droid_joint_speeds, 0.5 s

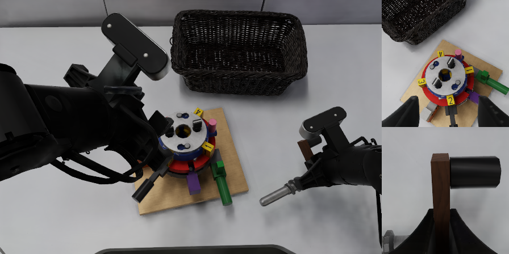R joints 19 75 -32 0 26 -8, 258 -224 88, 40 15 -90, 44 -90 5, 10. L joints -59 72 -77 20 63 -12, 225 53 325, 53 -39 -76, -70 -71 -12, 43. Camera -9 9 698, 50 -1 -87, -1 -100 1

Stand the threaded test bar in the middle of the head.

[0.14, -0.05, -0.03, 0.02, -0.34, -0.46, 1.00, 0.00, 0.00, 0.00, 0.00, 0.00, 0.00, 0.56]
